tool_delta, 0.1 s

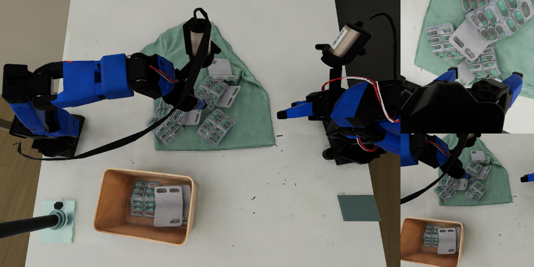R 151 426 154, -51 82 25, 85 43 32, 114. L -36 418 175, 46 88 8, -52 20 83, 72. Camera 498, -7 97 24, 100 7 0

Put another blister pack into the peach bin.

L483516522498499484500
